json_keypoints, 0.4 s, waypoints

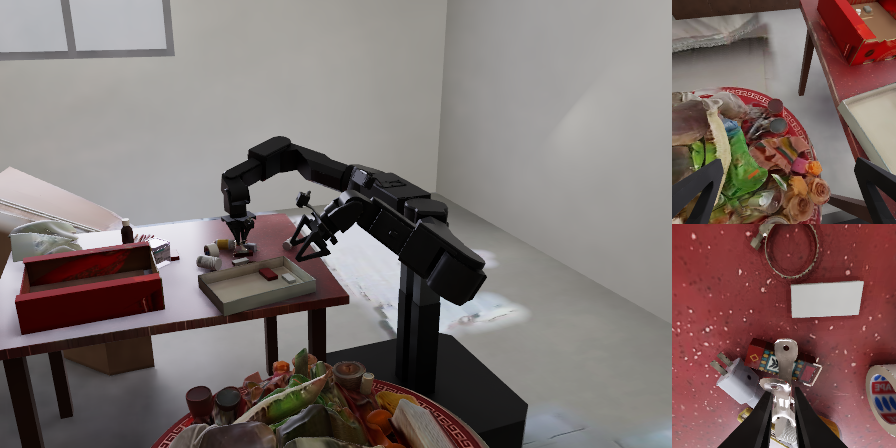R 531 -292 62, -3 1 -100, 98 17 -2, 16. L 511 291 256, 78 -14 -61, -17 -98 0, 99. Base. Camera 905 1555 803, -34 -88 -34, -93 36 0
{"right": {"points": [533.8, -294.3, 182.3, 512.7, -295.6, 62.8, 548.4, -289.3, 61.9]}, "left": {"points": [418.0, 306.8, 329.8, 501.1, 231.8, 256.3, 521.8, 349.2, 256.5]}, "base": [0.0, 0.0, 0.000]}

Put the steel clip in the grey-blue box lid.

{"right": {"points": [534.4, -295.8, 210.8, 523.8, -296.1, 90.9, 543.5, -292.7, 90.8]}, "left": {"points": [417.9, 306.8, 329.7, 501.0, 231.8, 256.1, 521.8, 349.2, 256.5]}}
